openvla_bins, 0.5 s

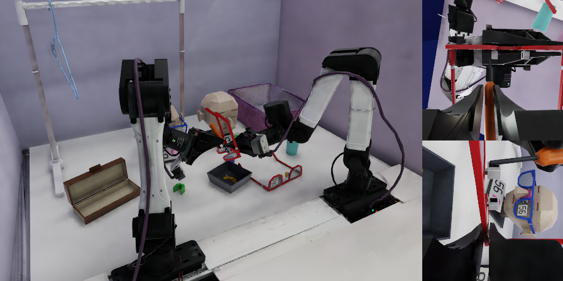R 56 24 1007, -94 34 -7, -31 -92 -23, 4. L 19 6 922, 91 34 23, -19 -17 97, 12. Camera 610, 1 -87 -49

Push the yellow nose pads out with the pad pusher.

128 128 128 128 128 128 0 128 129 125 128 128 128 0
